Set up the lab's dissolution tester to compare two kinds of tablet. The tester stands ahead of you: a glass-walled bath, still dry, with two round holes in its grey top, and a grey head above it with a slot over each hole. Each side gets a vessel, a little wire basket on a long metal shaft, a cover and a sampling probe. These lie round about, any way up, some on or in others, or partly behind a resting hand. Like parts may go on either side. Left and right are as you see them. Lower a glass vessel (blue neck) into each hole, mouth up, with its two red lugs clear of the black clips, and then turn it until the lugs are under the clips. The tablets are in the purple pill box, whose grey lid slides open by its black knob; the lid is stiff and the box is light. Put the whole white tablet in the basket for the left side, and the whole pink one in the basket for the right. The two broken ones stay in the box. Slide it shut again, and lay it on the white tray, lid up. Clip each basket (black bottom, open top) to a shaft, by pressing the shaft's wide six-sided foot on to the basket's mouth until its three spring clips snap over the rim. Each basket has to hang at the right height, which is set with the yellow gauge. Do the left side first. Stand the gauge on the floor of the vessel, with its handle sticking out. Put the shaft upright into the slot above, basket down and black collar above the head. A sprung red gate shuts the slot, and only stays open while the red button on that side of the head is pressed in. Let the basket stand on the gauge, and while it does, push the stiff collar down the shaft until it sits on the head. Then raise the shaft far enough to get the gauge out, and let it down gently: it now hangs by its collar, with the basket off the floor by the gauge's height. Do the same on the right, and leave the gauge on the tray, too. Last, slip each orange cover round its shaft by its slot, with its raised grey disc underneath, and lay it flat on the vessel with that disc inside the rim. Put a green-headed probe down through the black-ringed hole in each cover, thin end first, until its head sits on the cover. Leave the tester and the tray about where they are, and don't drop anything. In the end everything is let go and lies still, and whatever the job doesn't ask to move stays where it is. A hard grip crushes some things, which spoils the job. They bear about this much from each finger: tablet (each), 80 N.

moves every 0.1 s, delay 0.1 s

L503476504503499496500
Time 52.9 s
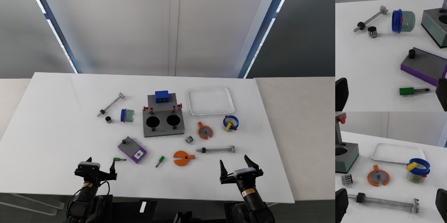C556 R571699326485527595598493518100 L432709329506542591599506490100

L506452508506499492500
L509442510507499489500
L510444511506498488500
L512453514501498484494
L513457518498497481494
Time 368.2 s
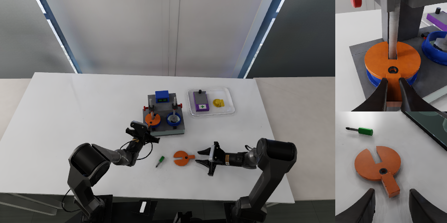C556 R540732341418551526530500595039 L480716376531540587594499467016

L502503501
L502504499503500499500
L502504498504500499500
L501505497504500499500
L500505497
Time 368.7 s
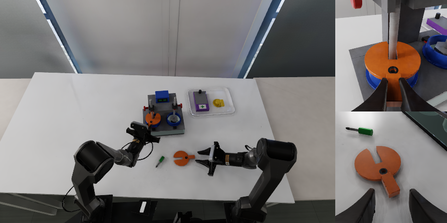C556 R540732341418551526530500595039 L480716377531535589595499467016

L499505496
L499504495
L500504495
L500504495499501501515
L500504495499501501515
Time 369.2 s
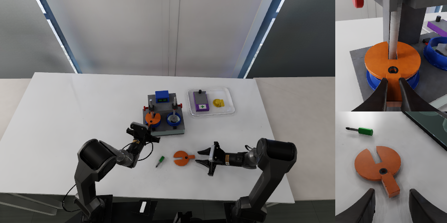C556 R540732341418551526530500595039 L480717377531532589595499468018

L500504496498501501509
L500503497
L500503498
L499502498
hold
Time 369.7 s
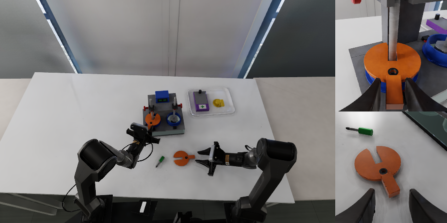C556 R540732341418551526530500595039 L480718376531533589594500467029

hold
hold
L500498500
L500498501
hold
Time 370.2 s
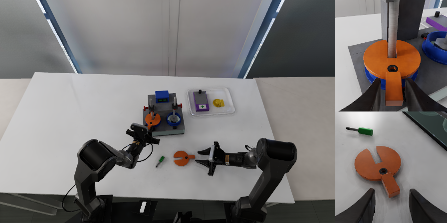C556 R540732341418551526530500595039 L480718376531534588594500467029

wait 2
R491504502 L499491493
R483508504 L498482486499500500500
R482509506 L495479481
R487508508 L493482482
R493506507 L492489487
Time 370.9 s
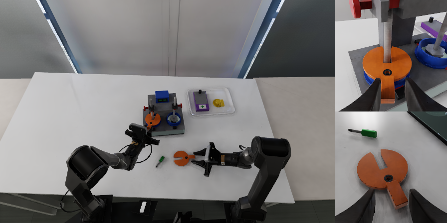C556 R534734340417550523528502596039 L480712372533534588594498465029

R494505506 L494496493
R494505505 L496500497
R496504505501501499494 L497502499
R498503504501501499494 L497501500
R500502504501501499491 L497501500
